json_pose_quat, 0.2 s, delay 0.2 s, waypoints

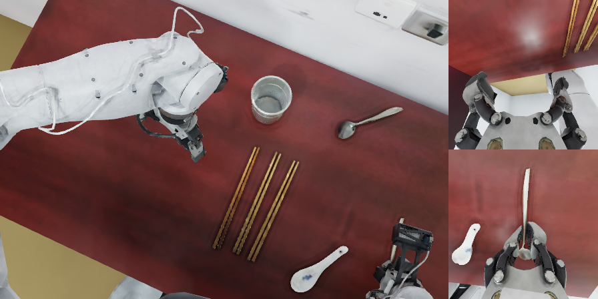R 342 -310 33, 43 5 -90, 12 -99 0, 8. L 390 200 185, -21 7 -97, -32 -95 0, 120. Camera 217 19 1142, 19 8 -98, 39 -92 0
{"right": {"position": [0.342, -0.310, 0.033], "rotation": [0.013, -0.974, -0.059, -0.220], "gripper": 0.008}, "left": {"position": [0.390, 0.200, 0.185], "rotation": [0.016, -0.980, 0.162, 0.111], "gripper": 0.120}}

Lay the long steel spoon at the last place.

{"right": {"position": [0.337, -0.310, 0.021], "rotation": [0.013, -0.975, -0.054, -0.216], "gripper": 0.000}, "left": {"rotation": [0.017, -0.980, 0.163, 0.110]}}
